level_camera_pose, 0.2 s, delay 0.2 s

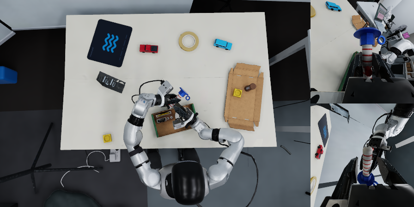R 89 1017 104, -74 -36 57, 5 -87 -48, 44. L 103 1001 133, 86 49 13, 43 -58 -70, 22. Camera 1222, 0 99 11, 100 0 0
R522754276426464557505413452044 L526750283586549513543442430022

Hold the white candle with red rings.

R521753277426465558504412452044 L526750283586549512543442430000
